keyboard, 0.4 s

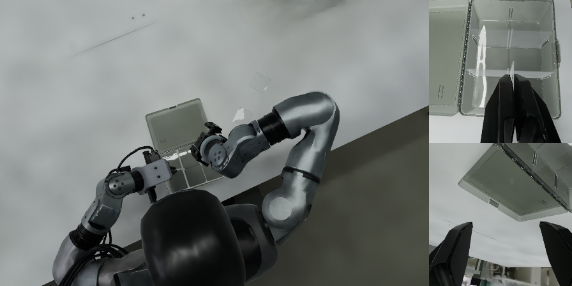R -31 729 98, -35 85 40, -53 17 -83, 58. L -102 773 14, 66 71 22, 33 -1 -94, 1. Camera 864, 1 99 11, 100 -1 0

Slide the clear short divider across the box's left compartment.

L> f4 w1 x1
